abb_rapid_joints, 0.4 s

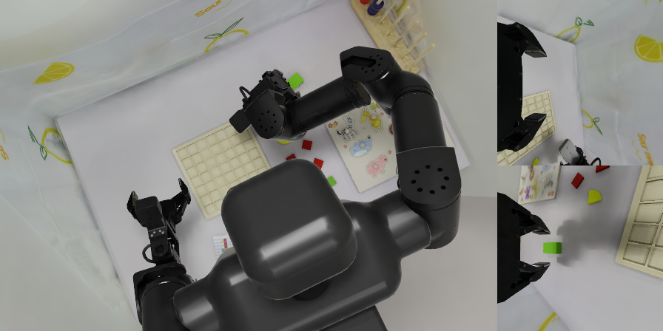R joints -50 -24 112 -92 33 74 70, 355 -187 48, 12 -43 -89, 96 27 0, 62. L joints 60 11 3 -142 7 28 -3, 252 217 183, 79 -15 -59, -17 -99 2, 107. Camera 151 21 1453, 4 -2 -100, -42 -91 0
T_ROB_R: MoveAbsJ [-50.1,-23.6,112.2,-92.5,32.5,73.9,70.0], vmax, fine, tool0;
T_ROB_R: g_MoveTo 61.9;
T_ROB_L: MoveAbsJ [60.2,11.0,2.7,-141.9,7.2,28.0,-2.6], vmax, fine, tool0;
T_ROB_L: g_MoveTo 107.4;

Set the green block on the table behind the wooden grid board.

T_ROB_R: MoveAbsJ [-49.6,-23.6,111.9,-91.5,32.3,73.2,69.3], vmax, fine, tool0;
T_ROB_R: g_MoveTo 60.9;
